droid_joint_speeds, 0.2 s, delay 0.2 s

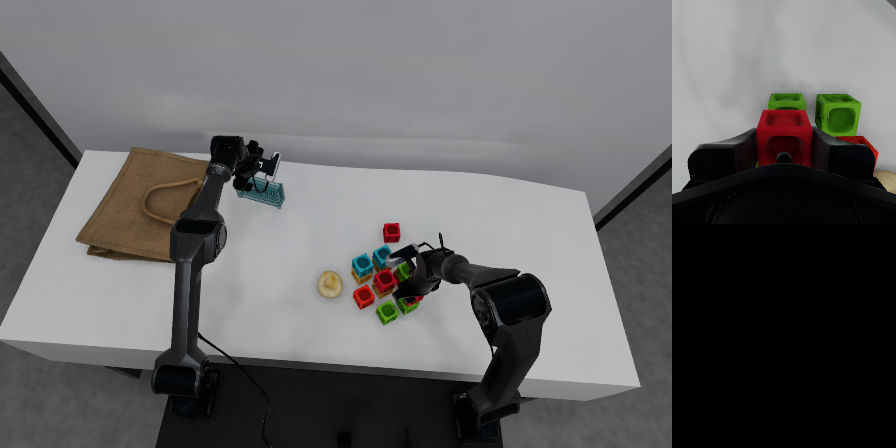R joints 17 106 -47 3 30 -13, 275 -188 95, 6 3 -100, -53 85 0, 44. L joints -1 149 -135 -3 58 103, 596 277 129, 38 -8 -92, 90 -21 38, 77. Camera -121 2 1101, 50 2 -86, 7 -100 2

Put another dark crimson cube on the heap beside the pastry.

[0.00, 0.09, 0.02, 0.01, -0.11, -0.01, 0.72, 0.00, 0.00, 0.00, 0.00, 0.00, 0.00, 0.22]
